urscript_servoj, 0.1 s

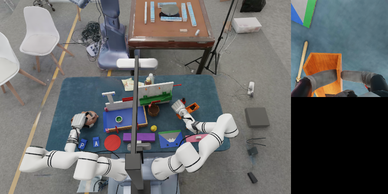R joints 37 -67 20 -105 -29 40 -88, 420 -300 115, 2 -26 -96, 87 48 -11, 3, tips 4 101 113, -12 107 145, -15 79 83, -30 81 74, -49 81 77. L joints -11 -64 -3 -103 82 77 1, 341 332 199, 32 -69 -65, 94 14 33, 49, tips 7 86 130, 26 129 147, 27 71 84, 38 80 72, 51 86 60. Camera -151 -24 1290, 52 -2 -85, -4 -100 0
servoj([0.6440, -1.1622, 0.3556, -1.8352, -0.5143, 0.6915, -1.5415]) # right
rq_move(248) # right
set_thumb([0.004, 0.101, 0.113]) # right
set_index([-0.012, 0.107, 0.145]) # right
set_middle([-0.015, 0.079, 0.083]) # right
set_ring([-0.030, 0.081, 0.074]) # right
set_little([-0.049, 0.081, 0.077]) # right
servoj([-0.1844, -1.1138, -0.0610, -1.8015, 1.4304, 1.3353, 0.0172]) # left
rq_move(133) # left
set_thumb([0.007, 0.086, 0.130]) # left
set_index([0.026, 0.129, 0.147]) # left
set_middle([0.027, 0.071, 0.084]) # left
set_ring([0.038, 0.080, 0.072]) # left
set_little([0.051, 0.086, 0.060]) # left

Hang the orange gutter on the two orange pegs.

servoj([0.6405, -1.0787, 0.3693, -1.9106, -0.5861, 0.6026, -1.4894]) # right
rq_move(255) # right
servoj([-0.2339, -1.0610, -0.0432, -1.8821, 1.4611, 1.2843, 0.0365]) # left
rq_move(208) # left
set_thumb([0.003, 0.093, 0.120]) # left
set_index([0.027, 0.114, 0.143]) # left
